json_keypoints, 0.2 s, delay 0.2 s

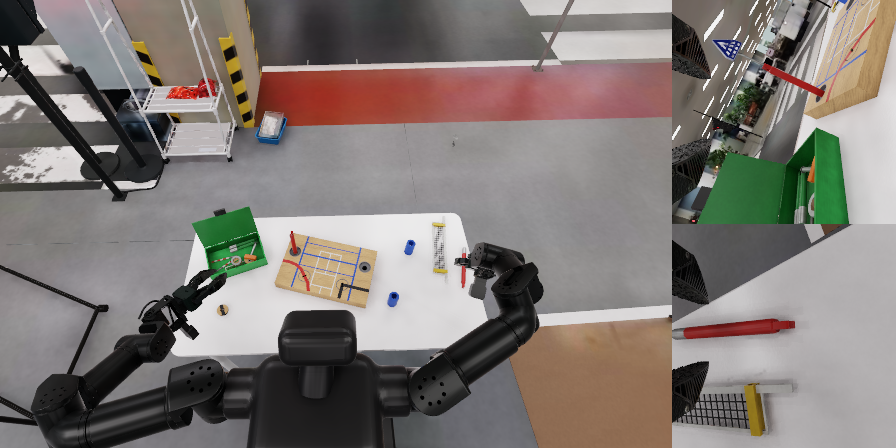R 505 -569 60, 39 -7 -92, 29 96 5, 56. L 423 355 226, 80 -55 -25, 43 81 -41, 57. Camera -108 -42 1327, 55 -1 -84, -2 -100 -1
{"right": {"points": [458.6, -560.8, 170.7, 494.1, -605.4, 58.5, 516.1, -533.3, 62.2]}, "left": {"points": [327.8, 420.8, 256.1, 439.9, 385.6, 210.5, 406.7, 323.6, 241.9]}}

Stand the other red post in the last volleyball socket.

{"right": {"points": [461.5, -566.3, 166.5, 495.5, -614.5, 55.3, 513.3, -540.3, 54.7]}, "left": {"points": [327.7, 420.6, 256.2, 439.9, 385.6, 210.4, 406.5, 323.1, 242.1]}}
